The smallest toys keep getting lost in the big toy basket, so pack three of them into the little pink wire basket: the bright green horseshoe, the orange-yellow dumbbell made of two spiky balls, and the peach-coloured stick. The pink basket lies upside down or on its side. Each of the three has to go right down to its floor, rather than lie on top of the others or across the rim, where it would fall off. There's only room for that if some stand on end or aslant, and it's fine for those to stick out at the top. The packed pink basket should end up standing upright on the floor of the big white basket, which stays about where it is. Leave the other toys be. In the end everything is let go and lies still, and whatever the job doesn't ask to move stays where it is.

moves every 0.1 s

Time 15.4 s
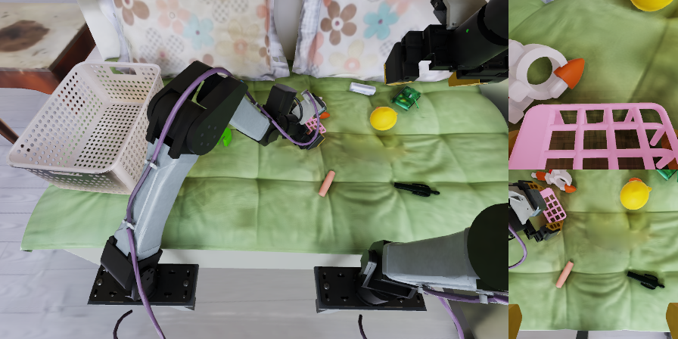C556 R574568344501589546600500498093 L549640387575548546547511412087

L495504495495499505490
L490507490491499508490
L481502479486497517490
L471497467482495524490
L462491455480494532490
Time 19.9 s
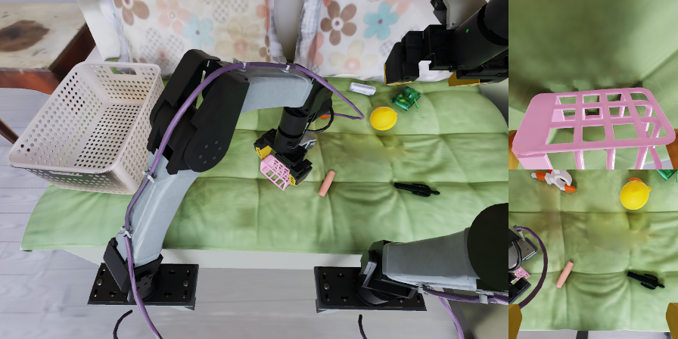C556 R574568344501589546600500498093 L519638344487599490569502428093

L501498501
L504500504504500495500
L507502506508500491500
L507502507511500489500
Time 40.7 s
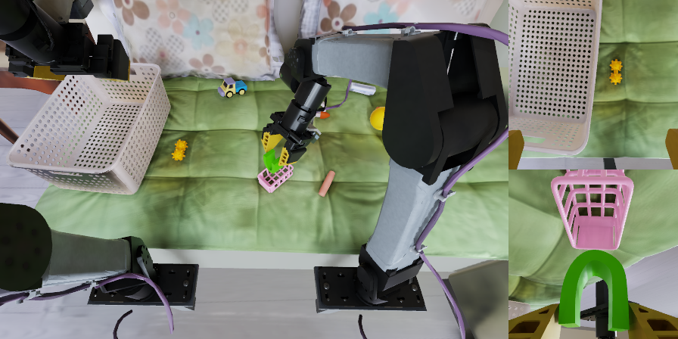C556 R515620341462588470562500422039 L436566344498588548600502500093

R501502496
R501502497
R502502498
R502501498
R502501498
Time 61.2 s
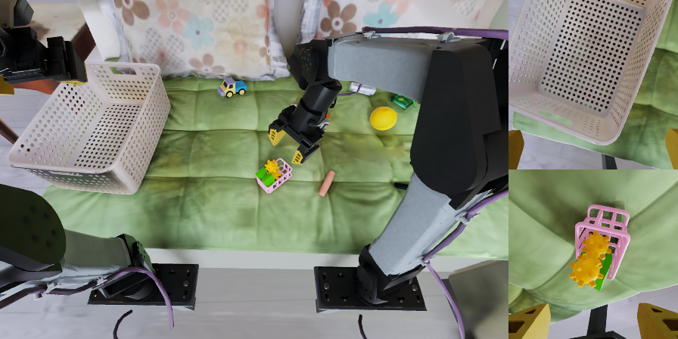C556 R523618343474596494571515431054 L418566339486588545597502526093

R555492486544495457500
R555501494548497457500
R551507500552499461500
R546508505554499466500
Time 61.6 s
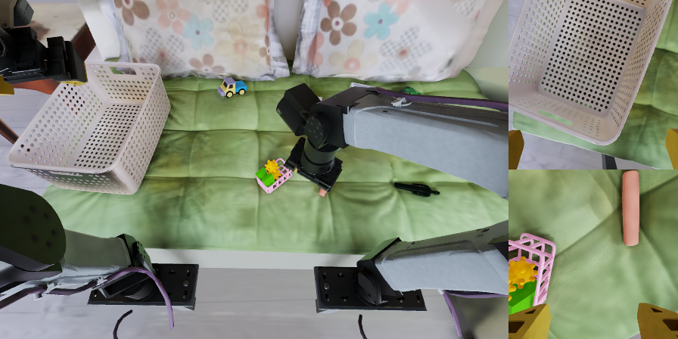C556 R537625330512595528584505446054 L418566339486588545597502526093

R538513508546500474500
R531516511538501481500
R520509515527502488500
R513502515519502492500
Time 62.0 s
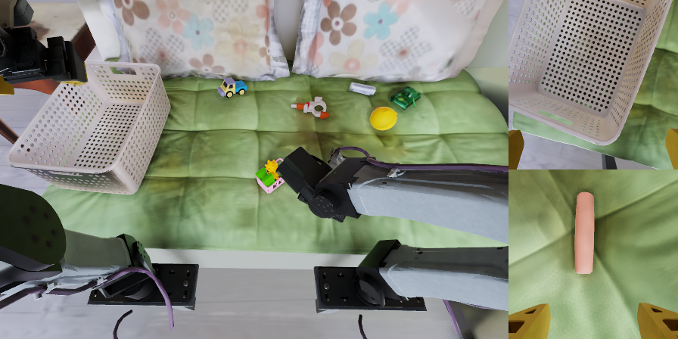C556 R547636325529582550587499451054 L418566339486588545597502526093

R504490519516503497500
R502488516513503498500
R502488513511502498500
R503489510509502498500
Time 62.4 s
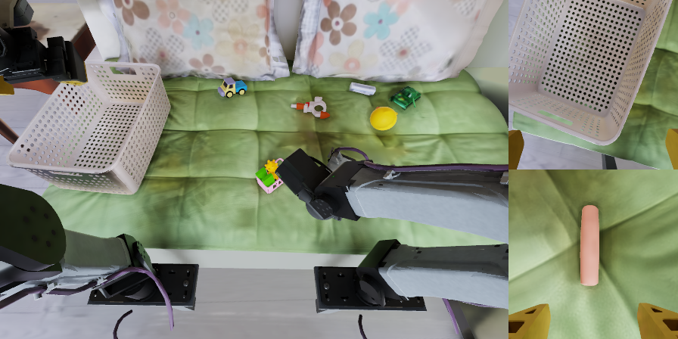C556 R547636327530578554587501451054 L418566339486588545597502526093

R504490509508502498500
R504491508508502498500
R504492507507502498500
R503493506505501499500
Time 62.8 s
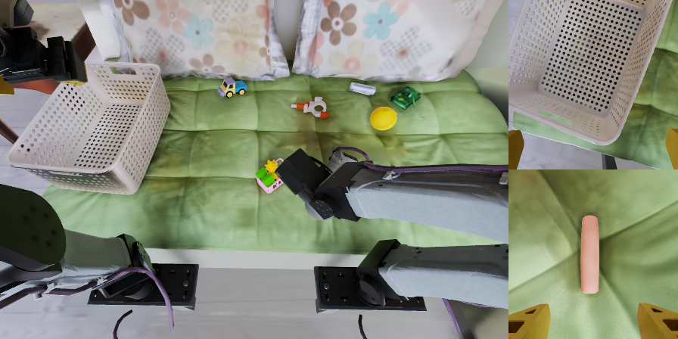C556 R548635329532575557586502450054 L418566339486588545597502526093

R501494504504501500500
R500496502
R500498501
hold
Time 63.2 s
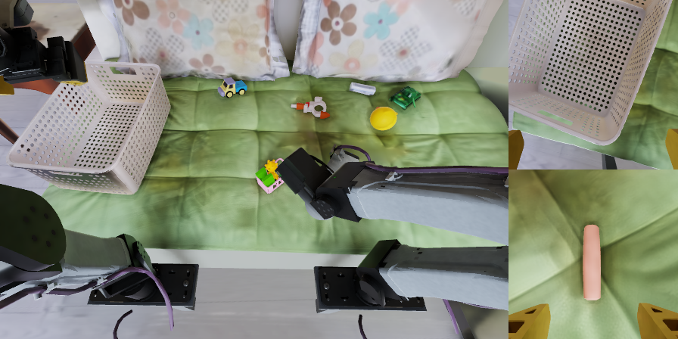C556 R548633330533573559586503449054 L418566339486588545597502526093

hold
hold
R499511506501500501487
R499519511503500501487
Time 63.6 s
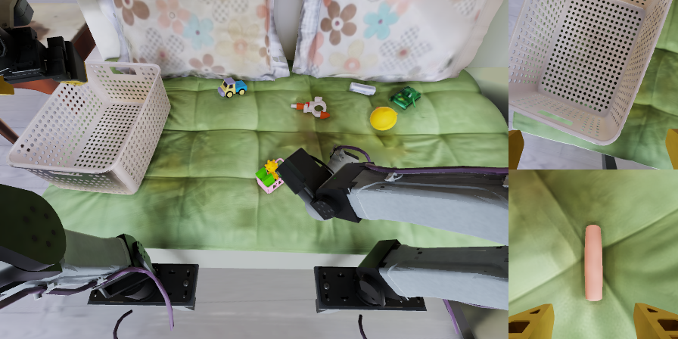C556 R548634330532573560586504449045 L418566339486588545597502526093

R498524514504499501492
R498516512503499500500
R497510513503498501500
R499509512
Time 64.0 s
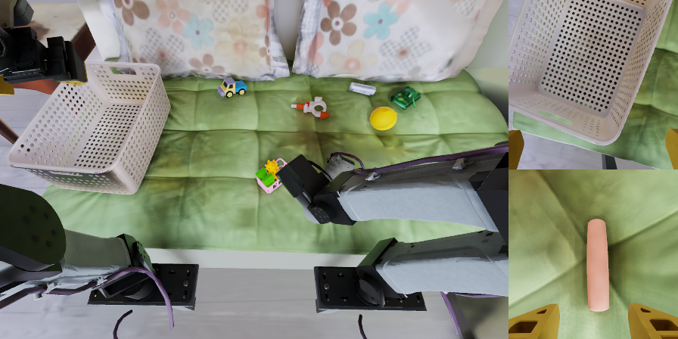C556 R548640332531572562586507449041 L418566339486588545597502526093

R503513509500499498500
R503513506498498498500
R501511506498498498500
R502510505
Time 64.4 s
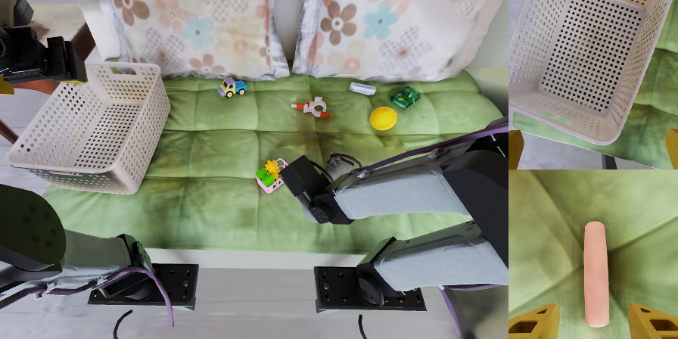C556 R549643334533571562585506448041 L418566339486588545597502526093

R502512504498498498500
R502512503497498498500
R501510503497498499500
R500507502498498499500
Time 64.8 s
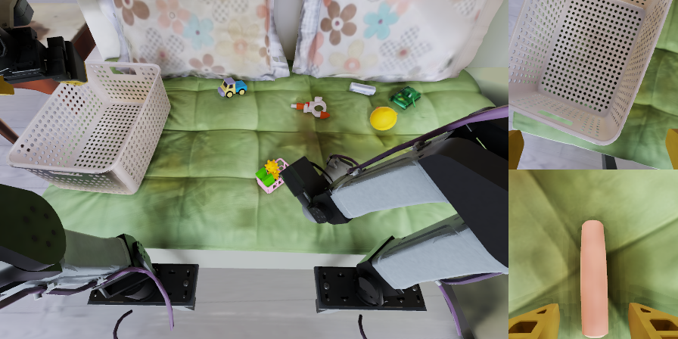C556 R550645335534571562585505448041 L418566339486588545597502526093

R499505501498498500500
R500505500497498499500
R500505499497498499500
R500505499497498499500
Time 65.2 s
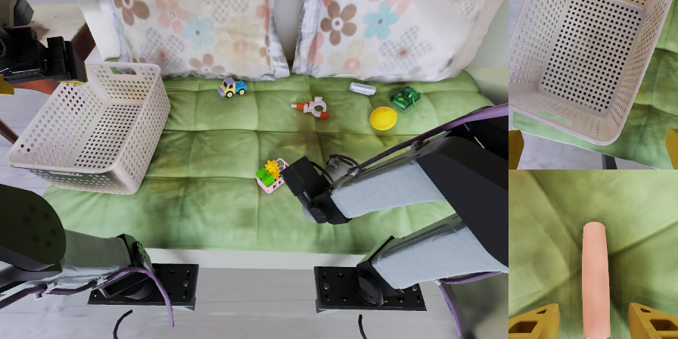C556 R550645335533571562585505448041 L418566339486588545597502526093

R500505499497498499500
R499504499497498500500
R499503499
R498502500
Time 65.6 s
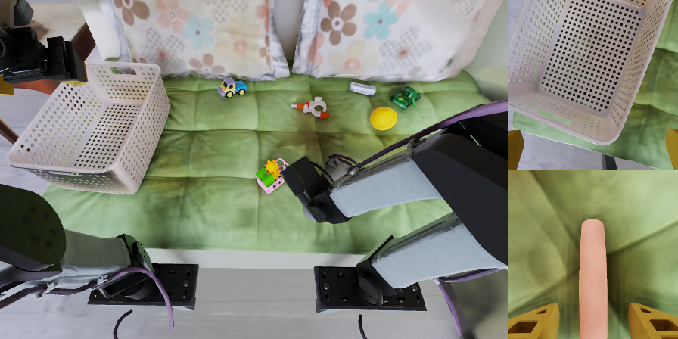C556 R550646335533572561586503449041 L418566339486588545597502526093

R498501500
hold
hold
hold
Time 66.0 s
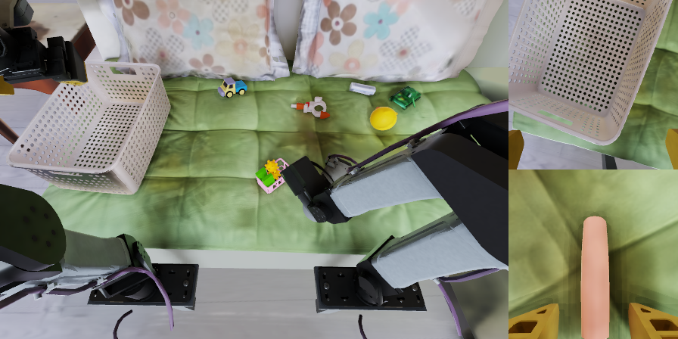C556 R550647335532573561587503450041 L418566339486588545597502526093

hold
R500500500501500500460
R500499500501500500460
R500500500501501500480
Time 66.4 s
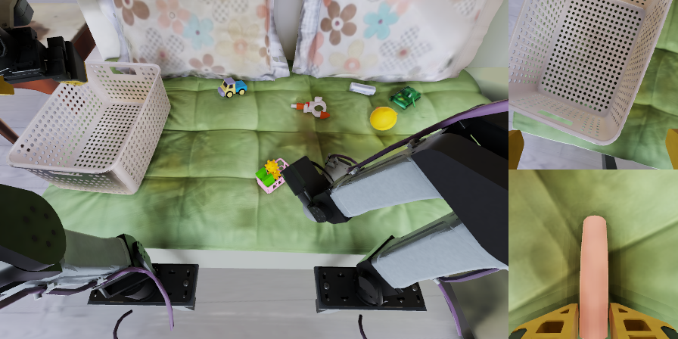C556 R549647335532573561587503450016 L418566339486588545597502526093

R501500500500501500484
R500500500500500500484
R500500500500500500484
R505498492495500497490
R511496484490501494490
R509486480484503496490
R505476479480505499490
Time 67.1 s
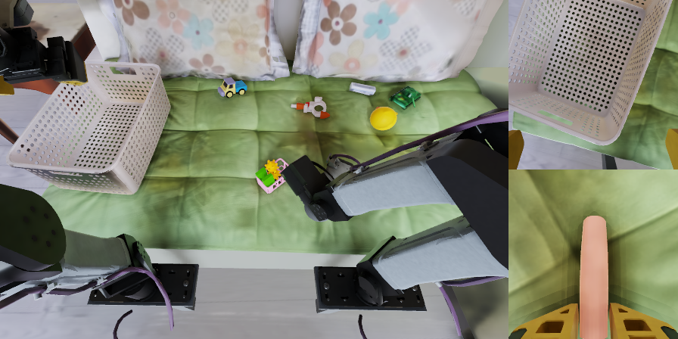C556 R551645332535576555586497450016 L418566339486588545597502526093

R491462487476513511490
R484456489471520519490
R477456490466526528490
R473459486463528533490
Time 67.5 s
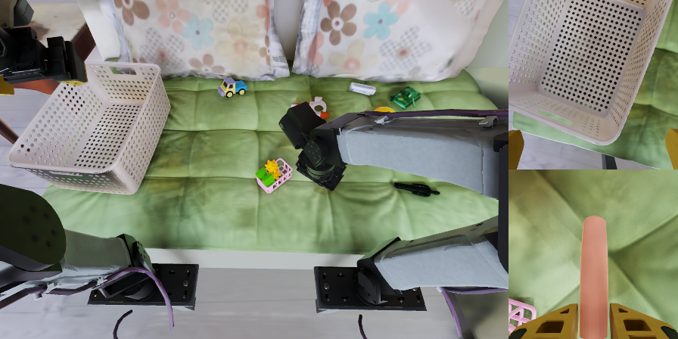C556 R543628339523590536576506435016 L418566339486588545597502526093

R471468483461528537490
R467471482461527540490
R463472487466526544490
R459470492470526547490
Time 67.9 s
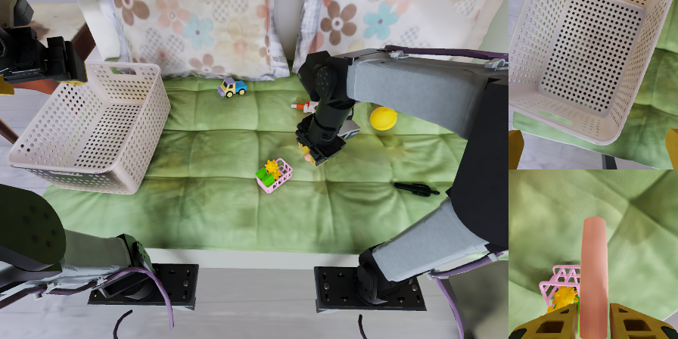C556 R536620343491599507552511415016 L418566339486588545597502526093

R459471494474525547490
R459471497477524547490
R462477495481521541490
R465481495484518536490
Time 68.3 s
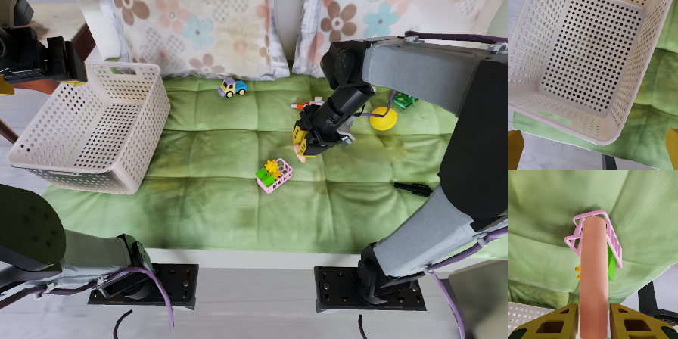C556 R527614344454589498526511404016 L418566339486588545597502526093

R471488493487513527490
R478496490489509519490
R485496492492506513490
R490494495494504509490
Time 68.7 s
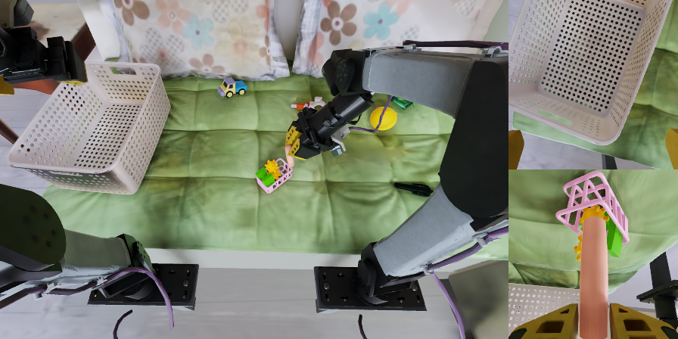C556 R523615343442581496517507402016 L418566339486588545597502526093

R492492496496503507490
R493493496496502506490
R494493496496502506490
R494493495496501506490
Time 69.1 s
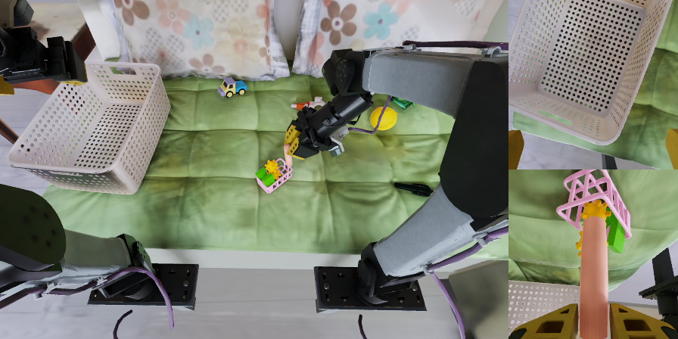C556 R522614343440580496516506401016 L418566339486588545597502526093

R495494496497501505490
R497496496497501503490
R499497497
R500498497
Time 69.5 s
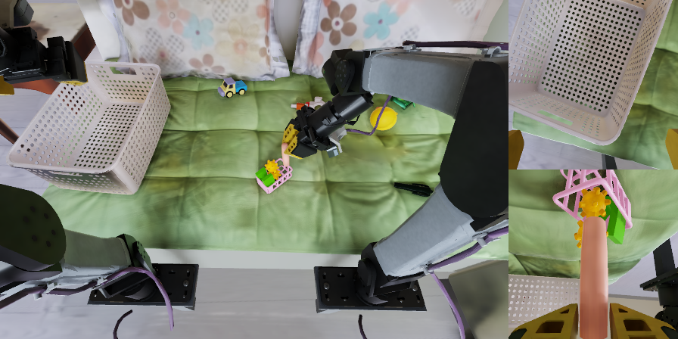C556 R521613342437577495515505401016 L418566339486588545597502526093

R501499497
R501499498
R501499499
R501499499
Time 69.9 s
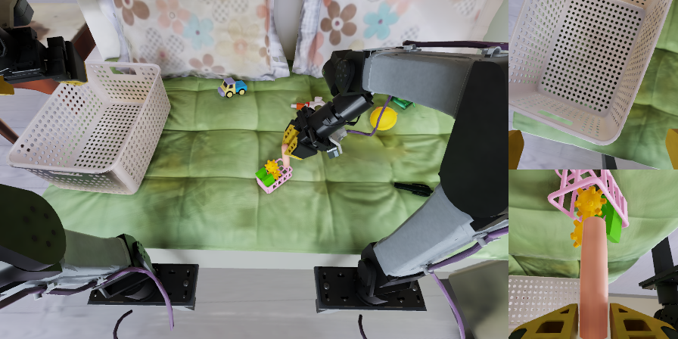C556 R521613342437577494515504401016 L418566339486588545597502526093

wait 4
R499502504
R498503506
R497505508
R497506509502500500490
R497509508
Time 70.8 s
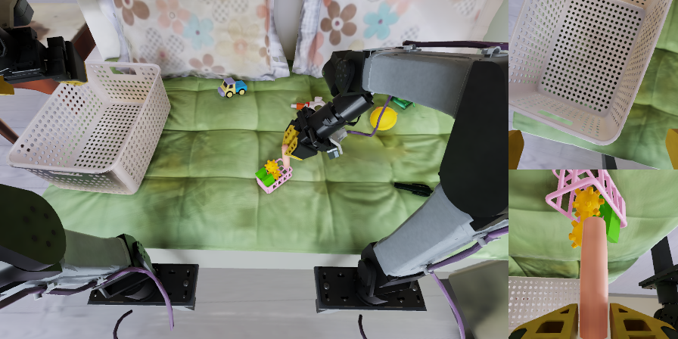C556 R521613341437577493514503401016 L418566339486588545597502526093

R498511507
R498511506501499500490
R498512505
R498511504
